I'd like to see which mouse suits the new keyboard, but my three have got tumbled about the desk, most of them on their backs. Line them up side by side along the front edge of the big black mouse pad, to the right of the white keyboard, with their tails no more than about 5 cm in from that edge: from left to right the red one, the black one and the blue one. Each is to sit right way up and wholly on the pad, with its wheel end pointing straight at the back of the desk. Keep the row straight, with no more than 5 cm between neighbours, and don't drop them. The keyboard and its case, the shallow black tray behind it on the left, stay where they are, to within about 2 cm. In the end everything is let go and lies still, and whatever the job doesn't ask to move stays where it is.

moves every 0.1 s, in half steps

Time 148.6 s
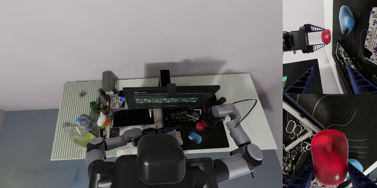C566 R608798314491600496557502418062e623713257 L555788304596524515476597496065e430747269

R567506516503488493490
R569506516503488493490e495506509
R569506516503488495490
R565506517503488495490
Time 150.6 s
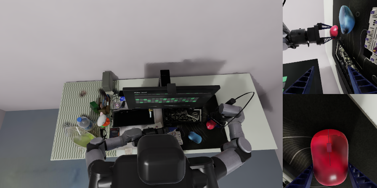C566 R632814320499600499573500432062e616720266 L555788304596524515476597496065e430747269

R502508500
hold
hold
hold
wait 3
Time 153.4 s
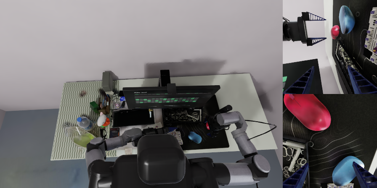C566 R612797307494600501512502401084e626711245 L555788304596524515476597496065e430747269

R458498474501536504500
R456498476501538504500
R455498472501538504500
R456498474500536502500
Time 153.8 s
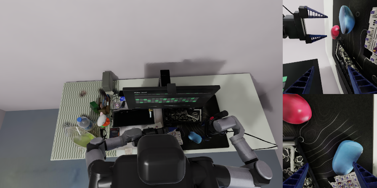C566 R603797301493600503479501402084e626712237 L555788304596524515476597496065e430747269

R473500484500520502500
R476498487500516502500
R476498485500524502500
R471500484501522504500
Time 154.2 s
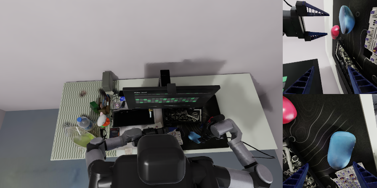C566 R598797298492600504463501407084e626712233 L555788304596524515476597496065e430747269

R483500492500512502500
R487500494500510502500
R487500492500512502500
R487500492500512502500
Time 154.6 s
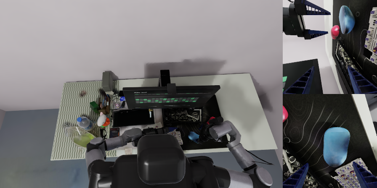C566 R595797296491600504456500410084e625713231 L555788304596524515476597496065e430747269

R487500494500510500500
R487500494500510500500
R487500492500508502500
R489500492500508502500
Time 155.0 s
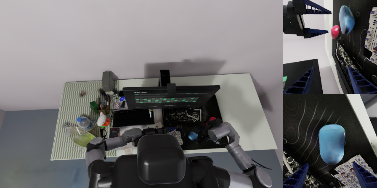C566 R593797295491599505449500414084e625714229 L555788304596524515476597496065e430747269

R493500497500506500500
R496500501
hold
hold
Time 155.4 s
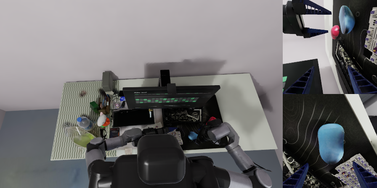C566 R593796295491599505448500415084e624715229 L555788304596524515476597496065e430747269

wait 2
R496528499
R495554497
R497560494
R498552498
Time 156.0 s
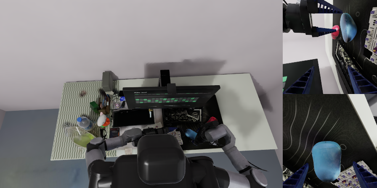C566 R592806294491599505448500415084e622719228 L555788304596524515476597496065e430747269

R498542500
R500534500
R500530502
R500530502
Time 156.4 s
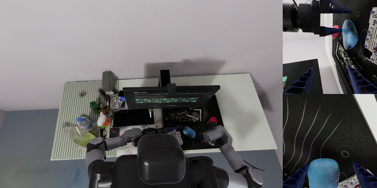C566 R591813294491599505448500415084e620723229 L555788304596524515476597496065e430747269

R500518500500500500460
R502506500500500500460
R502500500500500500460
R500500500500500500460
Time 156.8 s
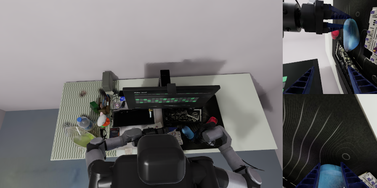C566 R591814294491599505448500415031e620724229 L555788304596524515476597496065e430747269

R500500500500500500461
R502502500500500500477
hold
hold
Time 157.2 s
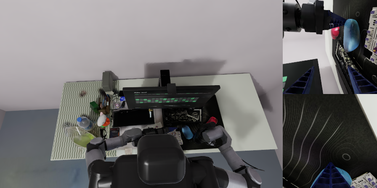C566 R592814294491599505448500415000e620723229 L555788304596524515476597496065e430747269

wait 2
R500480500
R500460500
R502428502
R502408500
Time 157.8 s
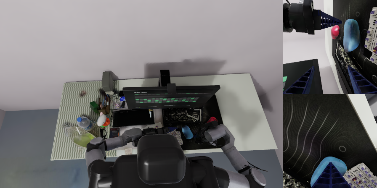C566 R591807294491599505447499415000e622720229 L555788304596524515476597496065e430747269

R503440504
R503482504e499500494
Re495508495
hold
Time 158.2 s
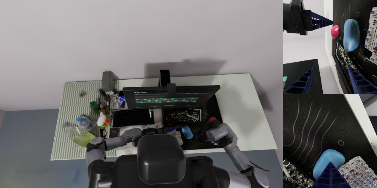C566 R592800294491599505448499415000e623717228 L555788304596524515476597496065e430747269

hold
hold
R490494512502516500540
R477490522500534500540
R465488525500536502540
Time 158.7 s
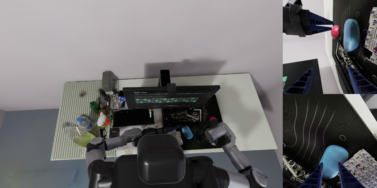C566 R590798296492600506437500423030e622719229 L555788304596524515476597496065e430747269

R465488525500536502540
R469490523500534500540
R473492520502526500526
R476494514500520500509
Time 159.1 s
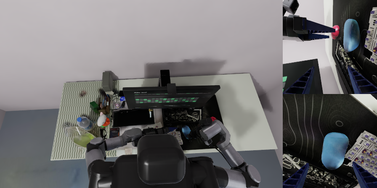C566 R585796301494599509418500442083e620725233 L555788304596524515476597496065e430747269

R485496506500512502500
R487496508500510502500
R489496508500512500500
R487496508500512500500
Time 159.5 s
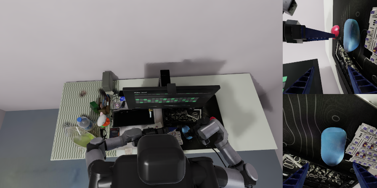C566 R583796303495599509413500450083e619727235 L555788304596524515476597496065e430747269

R487498506500510500500
R487496506500510500500
R487496506500512500500
R491498505500508502500
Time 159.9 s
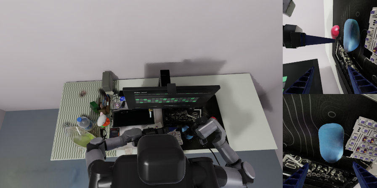C566 R581795305496599510410500457083e617729237 L555788304596524515476597496065e430747269

R494500501e507490505
Re509488505
hold
R497502496
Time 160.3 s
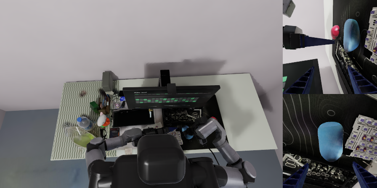C566 R580795305495599510409500457083e618728238 L555788304596524515476597496065e430747269

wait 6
R498526500
R498554500
R498560498
R500550498
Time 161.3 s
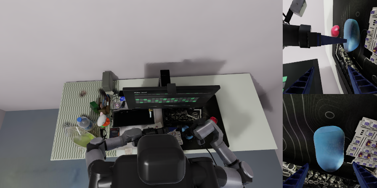C566 R580803305495599510409500458083e616731237 L555788304596524515476597496065e430747269

R500538500
R500532500
R500530500
R500530500
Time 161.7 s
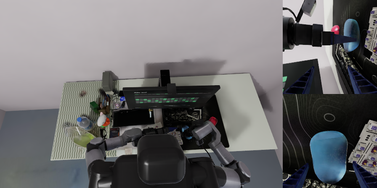C566 R580811305495599510409500458083e614733236 L555788304596524515476597496065e430747269

R502518500500498498460
R502506500500498498460
R501500504500498500460
R500500502500500500460
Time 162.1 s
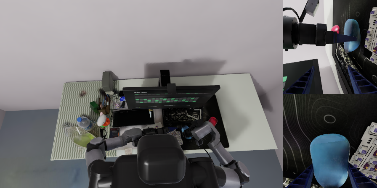C566 R579812305495599509410500457061e614734236 L555788304596524515476597496065e430747269

R502500502500500500460
R502500502500500500460
R502480502
R502460500
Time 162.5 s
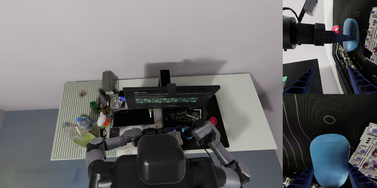C566 R580810304495600509410499457061e614733236 L555788304596524515476597496065e430747269

R500428502e512486502
R500408502e517478506
R501438506
R501478506
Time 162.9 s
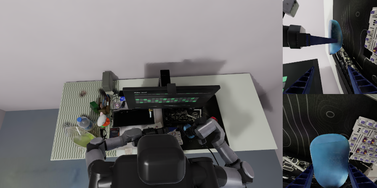C566 R580797304495599509410500457061e617730237 L555788304596524515476597496065e430747269

hold
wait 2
R492494503502484500490
R484490504502470502490
R481486509503464504490
